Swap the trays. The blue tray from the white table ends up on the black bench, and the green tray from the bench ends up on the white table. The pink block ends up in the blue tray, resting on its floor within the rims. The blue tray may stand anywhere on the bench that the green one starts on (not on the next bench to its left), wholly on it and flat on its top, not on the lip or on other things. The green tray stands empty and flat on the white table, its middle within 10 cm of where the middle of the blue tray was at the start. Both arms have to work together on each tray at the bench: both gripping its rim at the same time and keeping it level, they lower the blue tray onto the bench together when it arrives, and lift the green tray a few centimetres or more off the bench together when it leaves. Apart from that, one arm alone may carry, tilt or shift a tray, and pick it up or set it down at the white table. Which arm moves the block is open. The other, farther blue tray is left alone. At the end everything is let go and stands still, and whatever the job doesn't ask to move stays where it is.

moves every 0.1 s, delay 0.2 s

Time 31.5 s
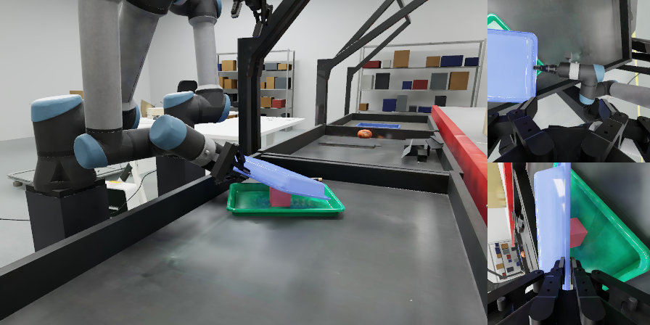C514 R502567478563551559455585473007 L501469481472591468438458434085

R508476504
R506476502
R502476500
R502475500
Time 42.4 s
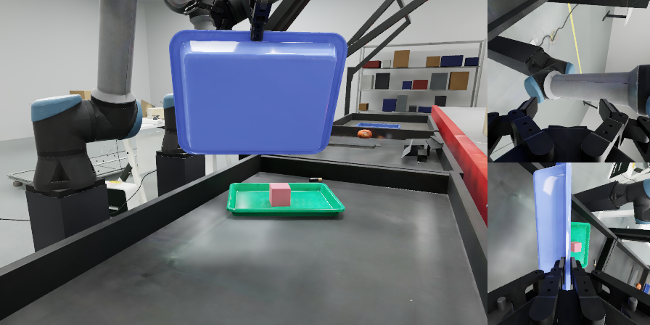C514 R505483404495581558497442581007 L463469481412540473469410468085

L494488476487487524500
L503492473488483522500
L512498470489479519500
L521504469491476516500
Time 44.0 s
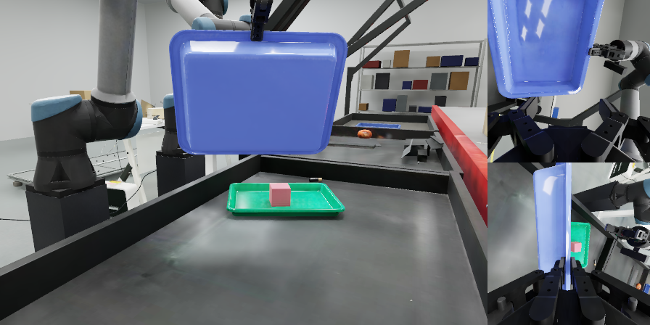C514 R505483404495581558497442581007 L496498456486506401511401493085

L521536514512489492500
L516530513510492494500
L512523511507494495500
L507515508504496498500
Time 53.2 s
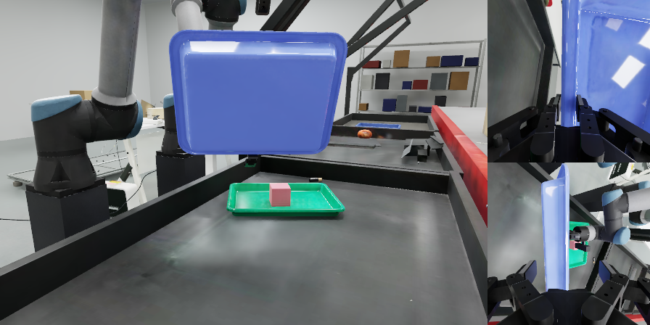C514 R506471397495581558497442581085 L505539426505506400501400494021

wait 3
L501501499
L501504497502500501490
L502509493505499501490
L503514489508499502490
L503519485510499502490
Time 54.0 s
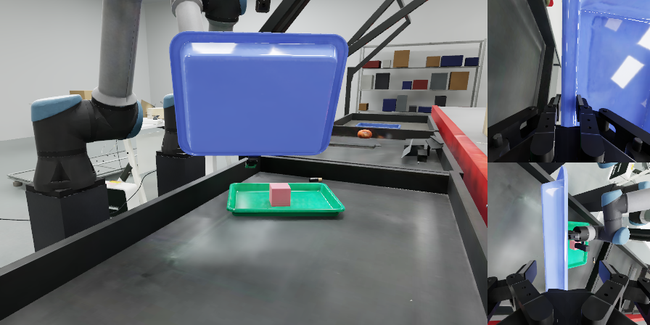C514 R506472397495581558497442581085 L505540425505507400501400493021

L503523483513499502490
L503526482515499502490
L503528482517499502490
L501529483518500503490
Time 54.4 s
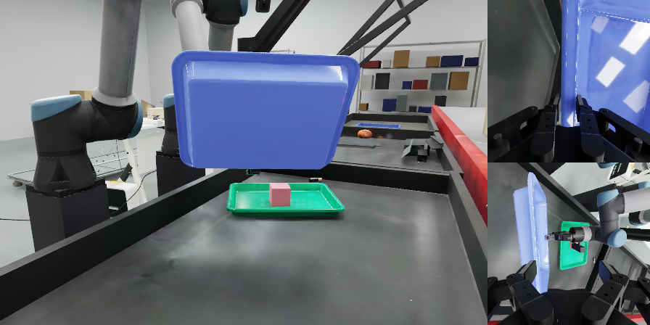C514 R506472396495581558497442581085 L507548420506523403504403477021

L500530484519500502490
L499529487520500502490
L498528489521500501490
L497526493522500502490
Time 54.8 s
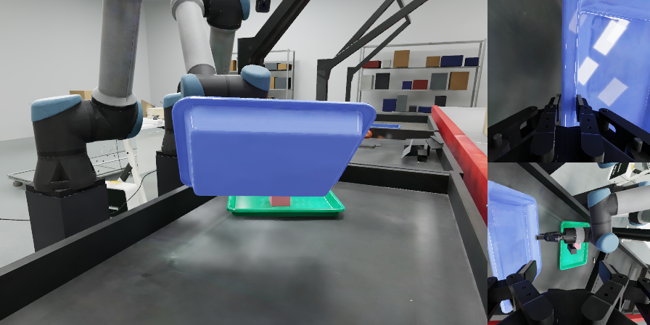C514 R506472396495581558497442581085 L507558415505543410507410458021

L496524496522500501490
L495520499522501501490
L494517501522502501490
L494513504521502501490
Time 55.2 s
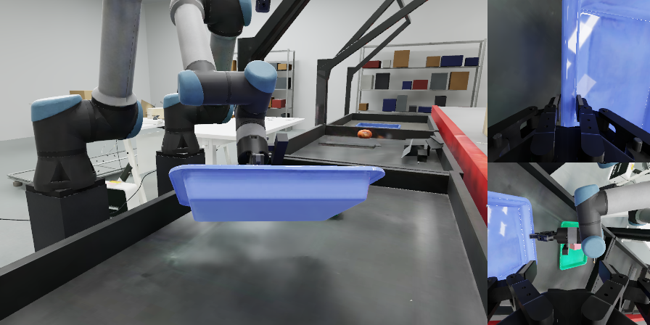C514 R506472396495581558497442581085 L507568413505568427508427432021

L494511506520502501490
L494507508518502500490
L494505508517502500490
L494502508515502500490
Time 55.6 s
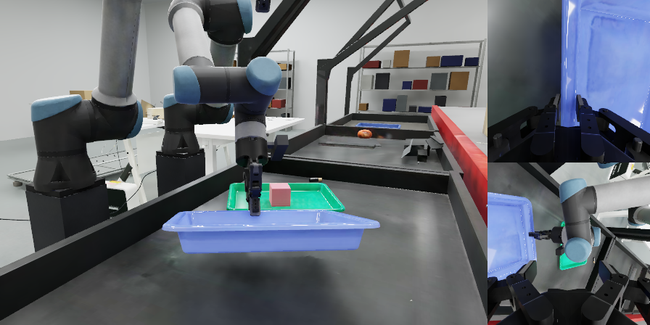C514 R506472396495581558497442581085 L505572415503583444507444418021

L495500507513502500490
L496499506511502500490
L496499505508501500490
L497500502505501500490
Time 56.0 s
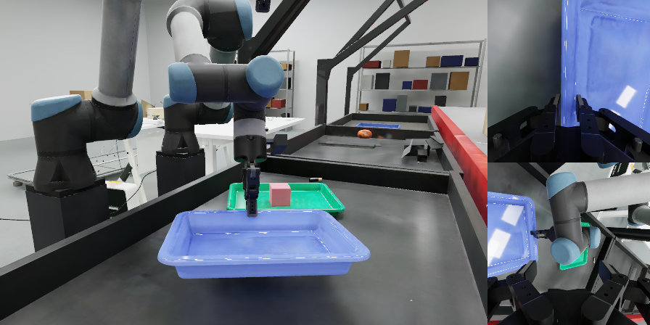C514 R506472396495581558497442581085 L504573418501591460505459409021

L498500501
hold
hold
hold
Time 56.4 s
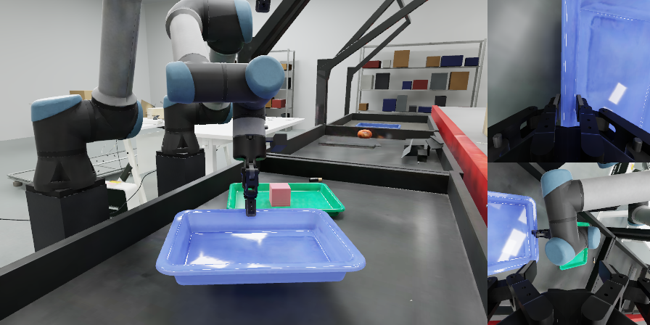C514 R506472396495581558497442581085 L503573419501594465504465407021

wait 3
R499500500
R498501498500498497500
R496503496499496495500
R494504493497493491500
R491506492496490490500
R488507490495487487500
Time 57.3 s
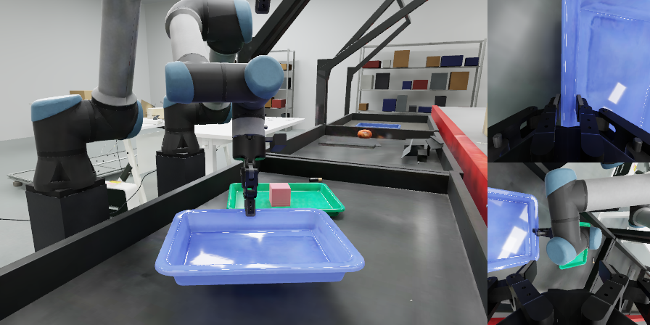C514 R505473395496582557491443582085 L503573419501594465504465406021

R486509490494485486500
R484510489492484484500
R483512488491482483500
R480513488490480483500
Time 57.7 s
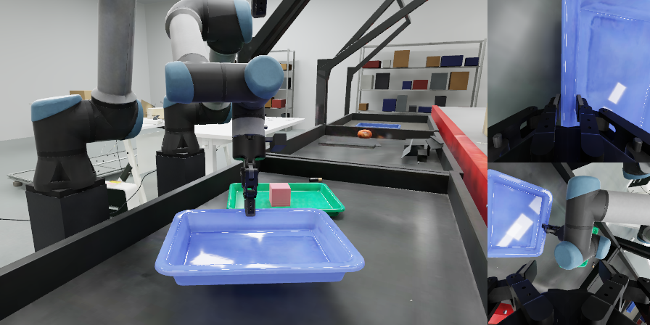C514 R500476391501586550468453582085 L503573419501594465504465406021

R479514489489479483500
R477515490488478483500
R476517490487477484500
R475518491487475485500
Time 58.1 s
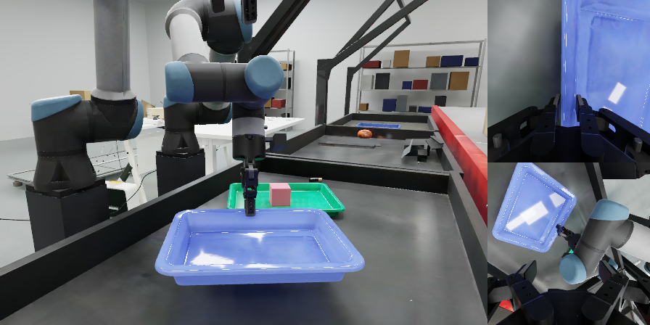C514 R493482387509591540439473575085 L503573419501594465504465406021

R475519493486475486500
R474519495485475487500
R474519496485476488500
R475519497485477490500
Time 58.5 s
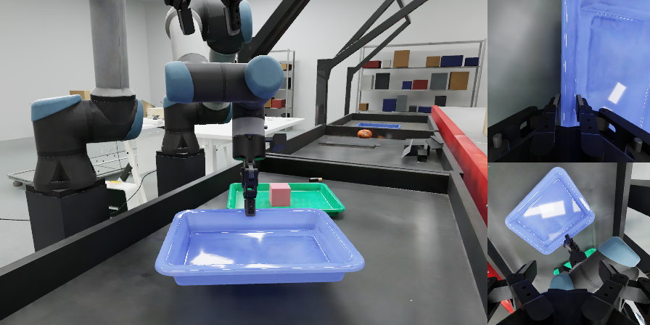C514 R484489383515595527416497555085 L503573419501594465504465406021

R476519498485478491500
R477519500485479492500
R478517501486480494500
R480516502488482495500
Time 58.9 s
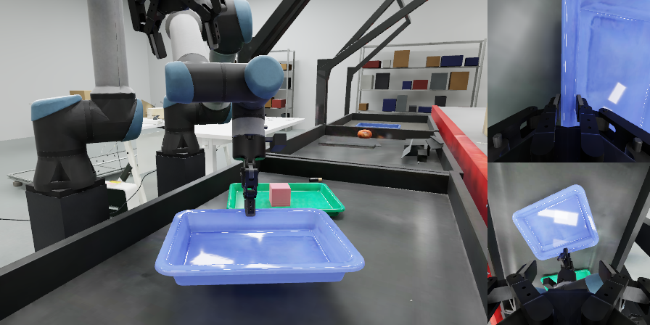C514 R475496382520597514405516528085 L503573419501594465504465406021

R483514502489484496500
R485513502490486497500
R488510503492489498500
R491508503494492499500
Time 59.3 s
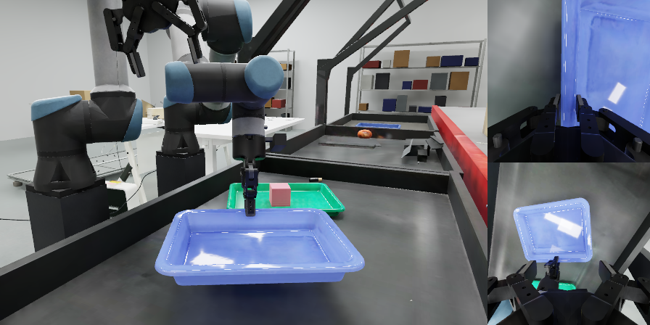C514 R469502383523597505403523505085 L503573419501594465504465406021

R494504502496495499500
R498502501498498500500
hold
hold
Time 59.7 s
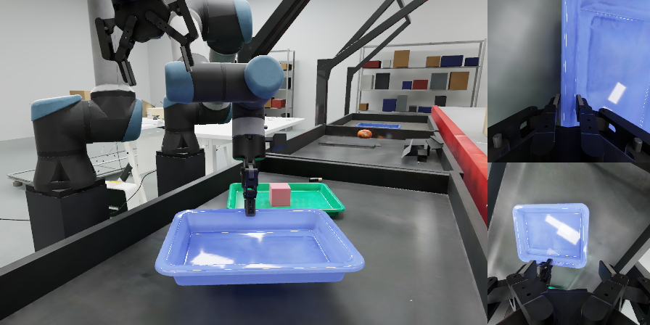C514 R466504383524597501403524496085 L503573419501594465504465406021

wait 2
R500504499
R502517495
R504535489499500499500
R505554485
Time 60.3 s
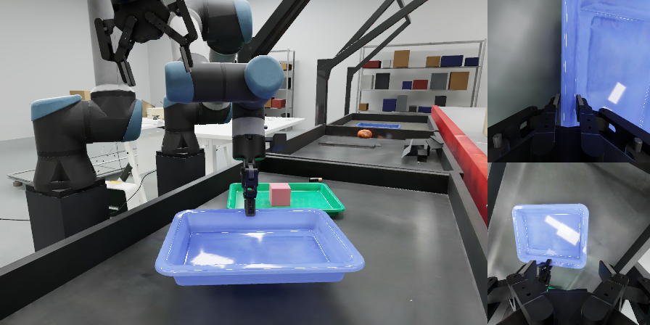C514 R467505383524597501403524496085 L503573419501594465504465406021

R504567484500500498500
R501576487500500498500
R499580492
R496579499500500498500
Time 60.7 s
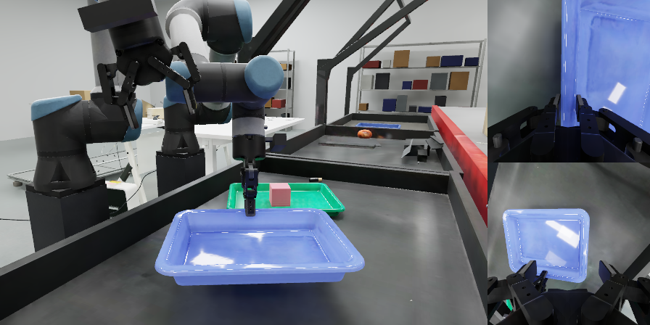C514 R468527377525597500403525496085 L503573419501594465504465406021

R495574504500500498500
R492565509500501497500
R493554512
R493540512
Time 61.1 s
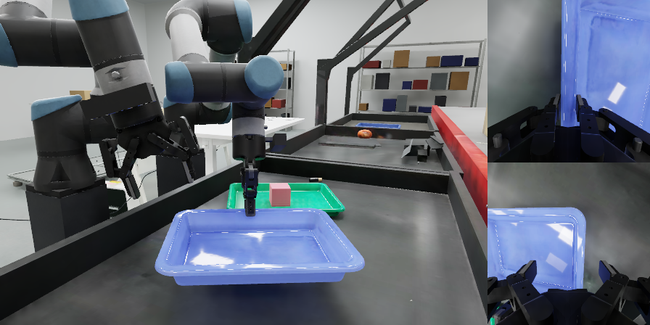C514 R466553378528596499404528496085 L503573419501594465504465406021

R496525509
R497512504
R499504501
hold
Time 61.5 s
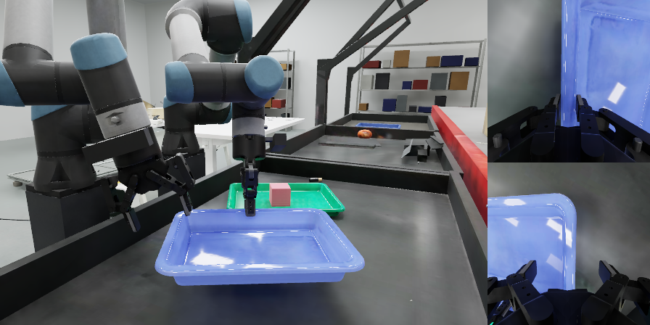C514 R465564381529596499404529496085 L503573419501594465504465406021

hold
hold
R502507501500500500460
R503512501500500500460
R503514501500500500460
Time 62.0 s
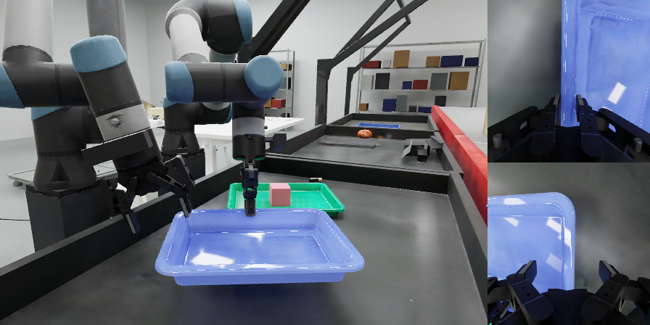C514 R464564381529596499404529496083 L503573419501594465504465406021

R503514501500500500472
R504515501500500500487
R504511502
R503508502
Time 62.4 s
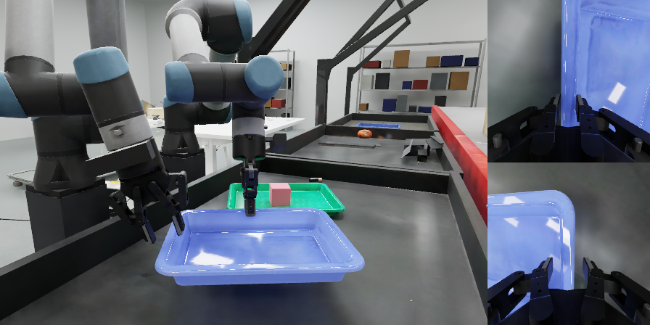C514 R466570381529596499404529496040 L503573419501594465504465406021

R502506502
R502505501
R501503501
R501500501
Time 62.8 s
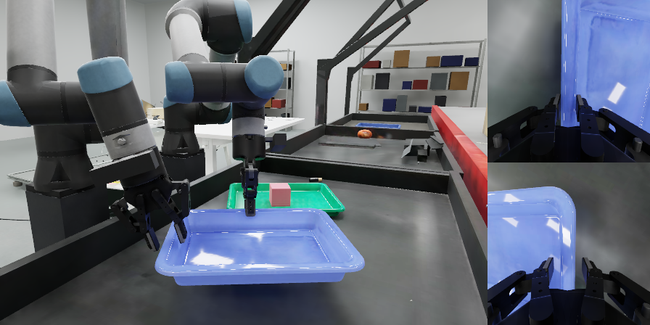C514 R466572381529596499404529496040 L503573419501594465504465406021

hold
R500499501500500500460
R500499500500500500460
R500499500500500500462
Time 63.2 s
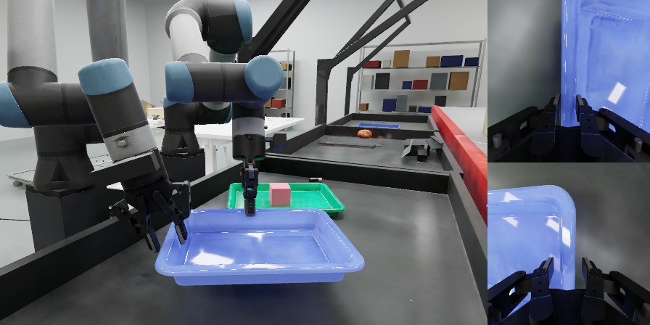C514 R466572381529596499404529496038 L503573419501594465504465406021

R500500500500500500477
R500500500500500500480
R500500500500500500480
R500500500500500500480
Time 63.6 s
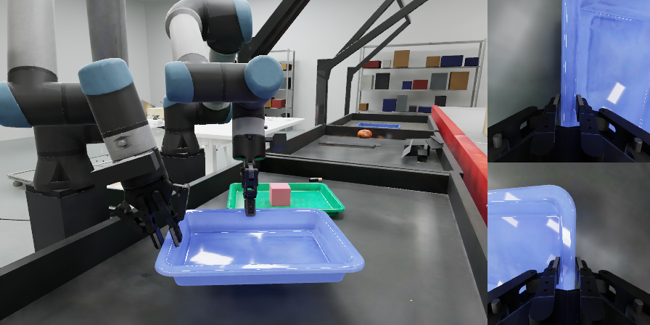C514 R466572381529596499404529496020 L503573419501594465504465406021

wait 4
R500505500 L500504500
R500510500501500500490 L500508500501500500490
R500514500 L499512500
R500513500502500500490 L499513500502500500490
R500512500 L499513500
R500511501 L500513500
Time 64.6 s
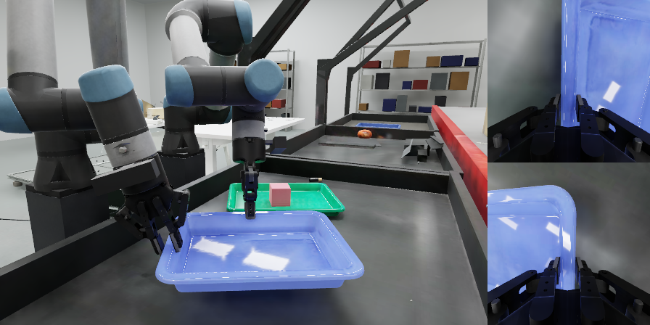C514 R466576381529596500404529497020 L503575419501594466504466406021

R500511501501500500490 L499512501502500501490
R500510501 L499512501
R500509501502500501490 L499511501
R501506501 L500509500
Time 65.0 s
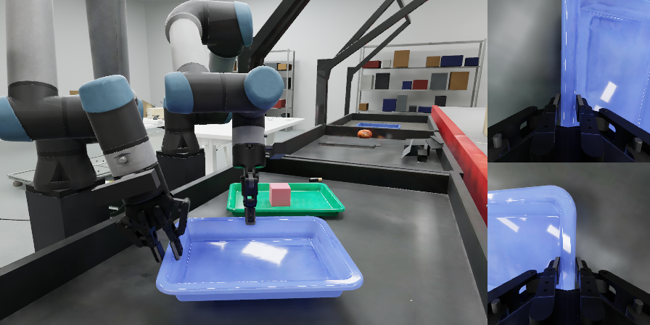C514 R466579381529596501404529497020 L503578419501595468504468406021

R501506501 L500508501
R501506501 L500509501
R501506501 L500509501
R501506501 L500509501
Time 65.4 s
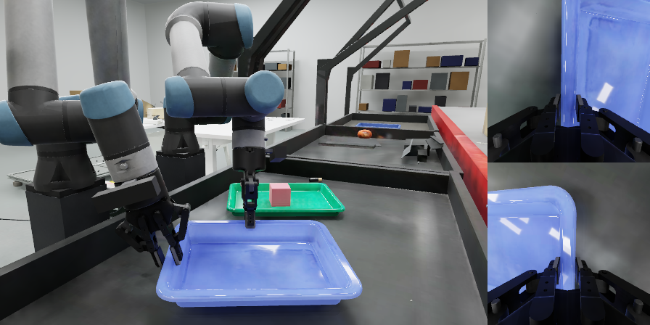C514 R466581381528596502404528498020 L503580418501595467504467406021

R501505501 L500508501502500501490
R500505501 L500508501
R500504501 L500507501
R500504501501499500490 L500507502
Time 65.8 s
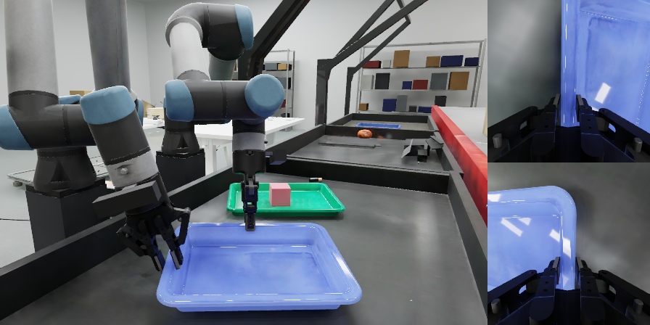C514 R466583381528596502404528498020 L503581418500595469505469405021

R501504502 L500507502
R501504501 L500507501
R501504501 L500507501
R500504501 L500507501
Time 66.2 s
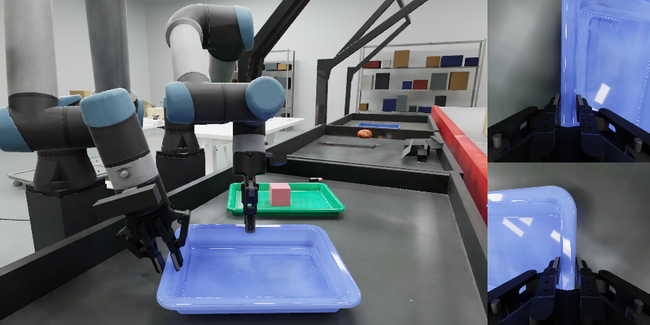C514 R466584381528596503404528497020 L503582418500595469505469405021

R500504501 L500507501
R500504501 L500507501
R500503502 L500506502
R500503502 L500506502
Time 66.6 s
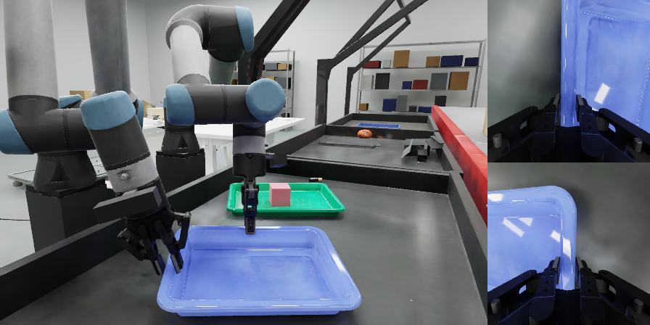C514 R466585381528596503404528497020 L503583418500595469505469405021

R500504502501500500490 L500507502
R500504501 L500507501
R500504501 L500507501
R500503501 L500506501
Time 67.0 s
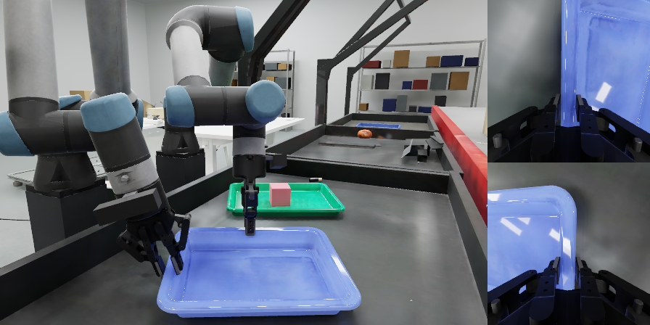C514 R466586381528596503404528497020 L503584418500595469505469405021

R501503501 L500505501
R500502501 L500505501
R500502501 L500505501
R500501502 L500503501
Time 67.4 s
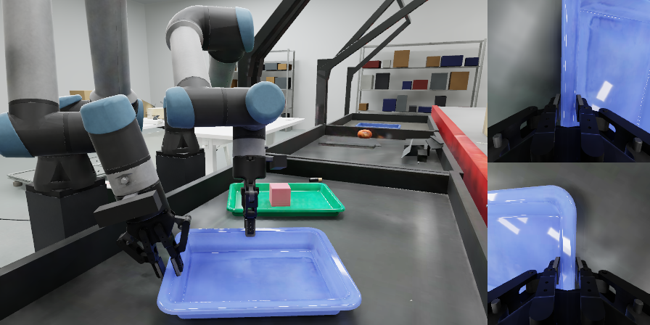C514 R466586381528596503404528498020 L503584418500595469505469405021

R500501502 L500503501
L500502501
L500502501
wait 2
R500500501501500500530 L500501501501500500529
R500500501501500500530 L500501501501500500529
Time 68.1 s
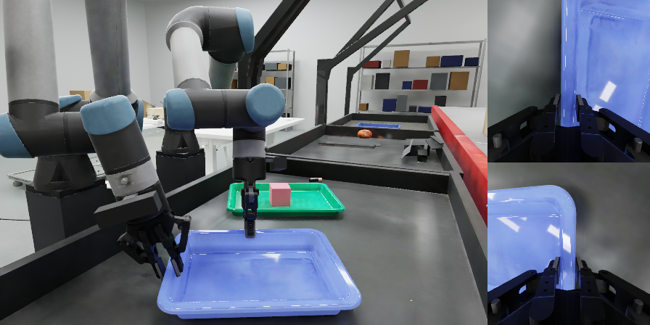C514 R466586381528596503404528498020 L503585418500595469505469405021

R500500501501500500530 L500501501501500500529
R500500500500500500521 L500501501500500500522
R499494500500500500509 L500495503500500500540
R497488499 L500488504500500500536
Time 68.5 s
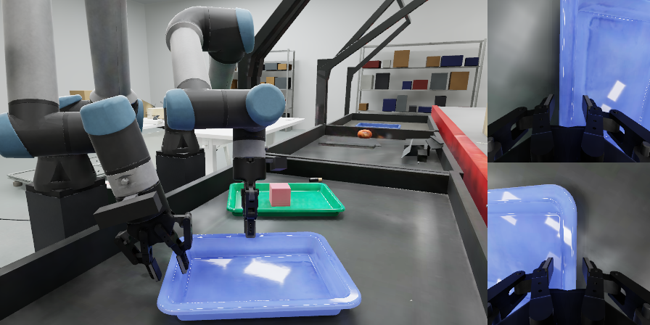C514 R466586381528596504404528498050 L503585419500595469505470405049

R490475498499500501500 L500474510500500500535
R485467496 L501465515500500500525
R475459493495502504500 L502456526500500500513
R468457490493503506500 L503453533
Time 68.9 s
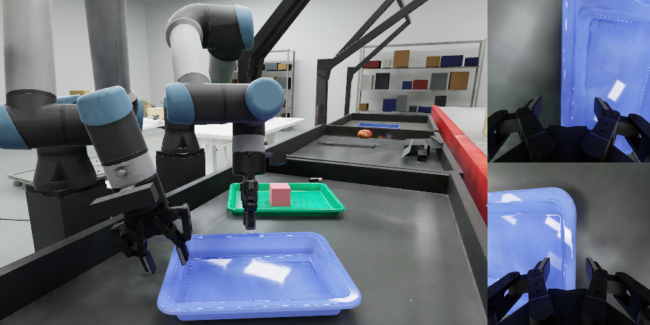C514 R464579381527596503404527497050 L503579422500595470504470405083

R462457488491504508500 L503452539
R460458487491503507500 L503453540
R463463487492503507500 L503457538
R465466488492503507500 L503461535
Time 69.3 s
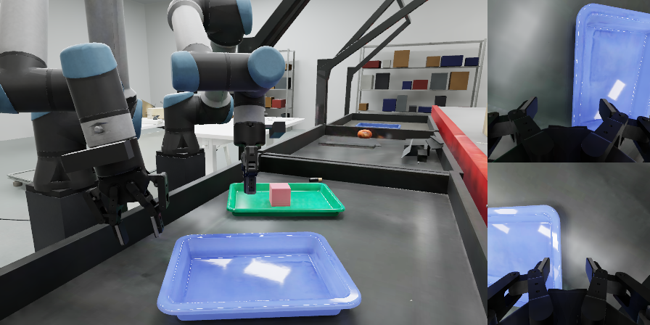C514 R452564377519598493402519499050 L503563434500595470504470405085

R472473491494502506500 L503469528
R476478492495502504500 L502474523
R487488496498501502500 L502485513
R493495498 L501491507
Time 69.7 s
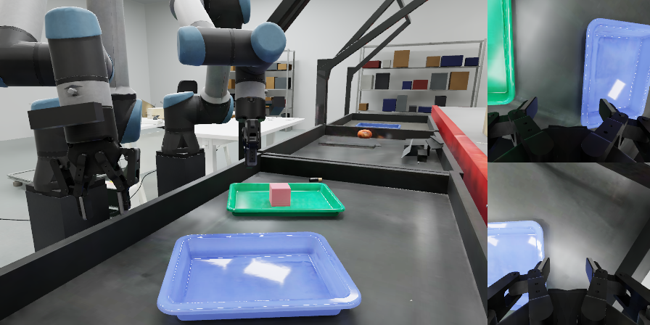C514 R441554374512598485401512500050 L504552444500595470504470405085

L501497502
L501497502
L501497501
L501497501
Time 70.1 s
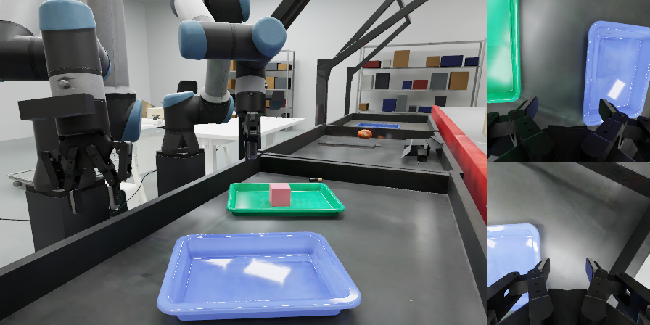C514 R440553373511598484401512501050 L504551446500595470504470405085

L500498501
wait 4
L500499498499499501500
L498499493496497503500
L495497486492493506500
L491495479487490509500
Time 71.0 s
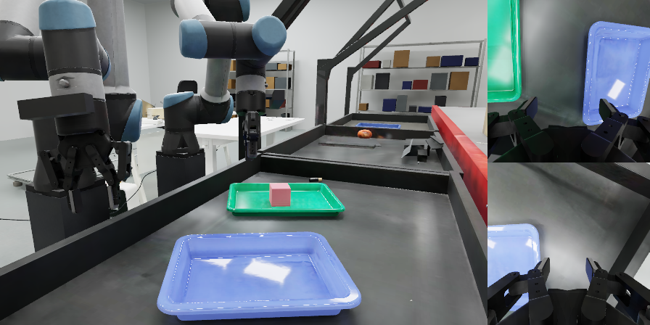C514 R440553373511598484401511501050 L504550445499595468506469405085

L488491474484488512500
L485487470480487516500
L483481467478487519500
L482474466477487523500
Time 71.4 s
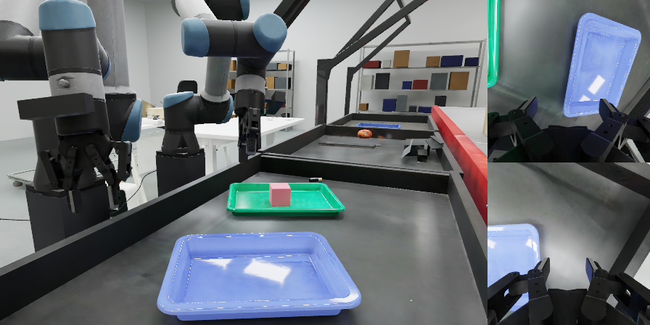C514 R440553373511598484401511501050 L501548438493588454521456413085

L481468467477489525500
L480462471477491527500
L478457476477495527500
L477453482478498528500
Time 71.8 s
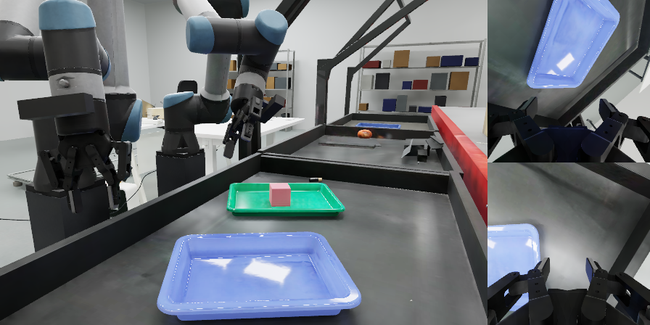C514 R440553373511598484401511501050 L493536425478564426551443435085

L477452489480502527500
L477453497483505526500
L477455503485507523500
L478458508488509521500
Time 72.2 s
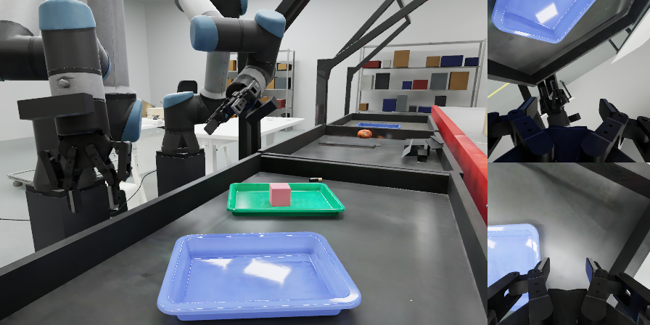C514 R440553373511598484401511501050 L485519420460533414570450449085

L479463512490510518500
L482469515492511515500
L484475516494510511500
L487481514496509508500
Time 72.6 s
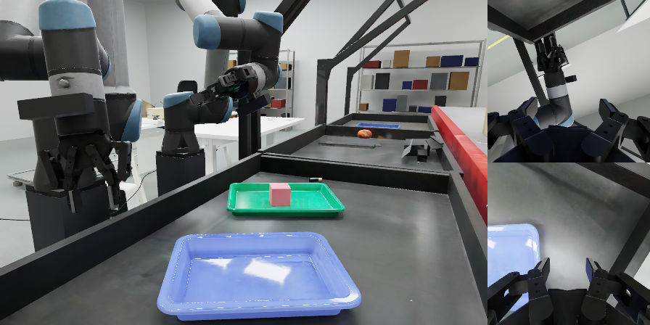C514 R440553373511598484401511501050 L478505424445510417574460446085

L490487511497507506500
L494493507498505504500
L497497504
hold
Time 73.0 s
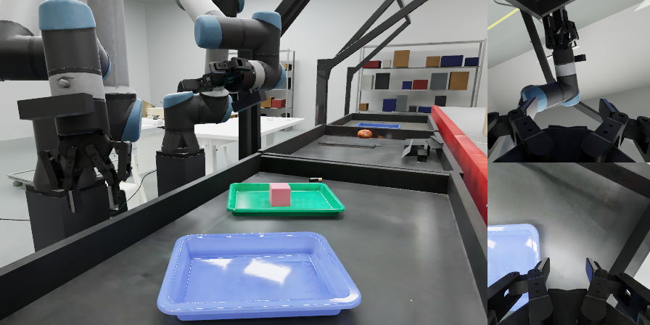C514 R440553373511598484401511501050 L474499428437501423572464441085

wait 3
L499501501
L497501503498502499500
L493500507496505498500
L489500512493509496500
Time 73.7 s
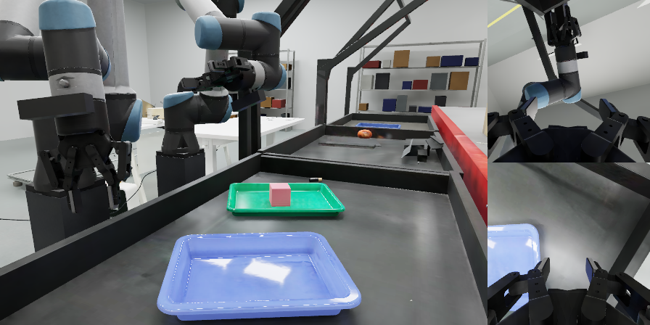C514 R440553373511598484401511501050 L473499429436500423571464440085

L486503518491512495500
L484505523488515493500
L482509529487517491500
L482514534486519489500
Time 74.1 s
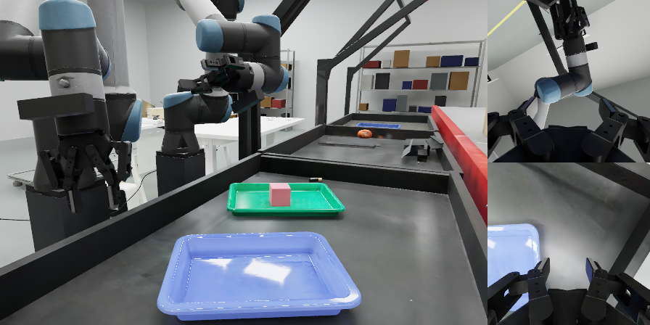C514 R440553373511598484401511501050 L469499434426496433560453436085

L482521540485520487500
L485528544484522485500
L488535548484523482500
L493542549484524479500
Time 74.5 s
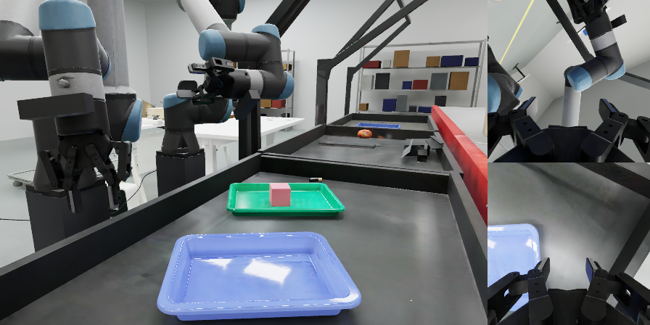C514 R440553373511598484401511501050 L462505448411498454535433435085

L498551551485524477500
L506558550485523475500
L514563549486523473500
L523567545486522471500
